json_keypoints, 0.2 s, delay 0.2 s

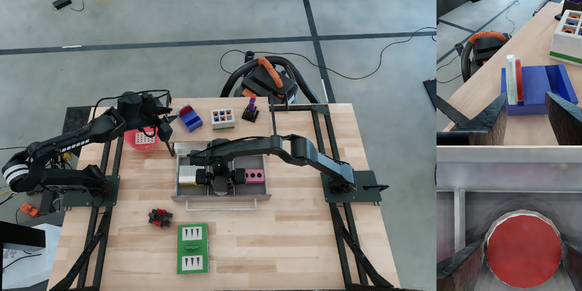R 10 -2 26, -27 -1 -96, 1 100 -1, 61. L 226 171 225, 49 -72 -50, -84 -55 -4, 31. Camera -291 -10 1029, 43 2 -90, -2 -100 -3
{"right": {"points": [41.8, -1.3, 141.5, 9.1, -42.9, 26.4, 9.9, 38.5, 25.5]}, "left": {"points": [167.0, 256.5, 285.2, 204.1, 156.6, 224.3, 247.0, 184.6, 226.2]}}

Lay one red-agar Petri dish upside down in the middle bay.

{"right": {"points": [41.9, -1.3, 141.5, 9.3, -23.1, 26.2, 9.8, 18.6, 25.7]}, "left": {"points": [176.0, 258.1, 286.0, 213.0, 157.5, 226.3, 255.8, 186.5, 226.2]}}
